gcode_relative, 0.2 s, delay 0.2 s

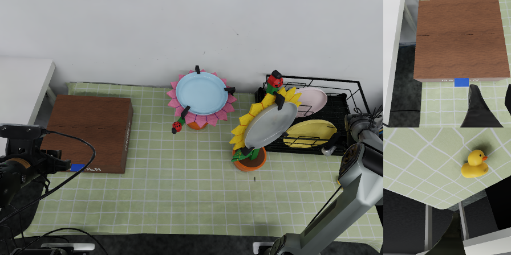R 266 -623 137, -34 -44 -83, 71 -70 8, 68. L 236 297 300, 58 1 -81, -4 -100 -4, 29. Camera 5 -2 893, 47 -7 -88, -1 -100 8

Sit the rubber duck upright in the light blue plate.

T1 G91 G1 X-0.1 Y-0.7 Z-0.2 A0.3 B0.1 C0.2 S68.6
T2 G91 G1 X0.0 Y0.0 Z0.0 A0.0 B0.0 C0.0 S29.8
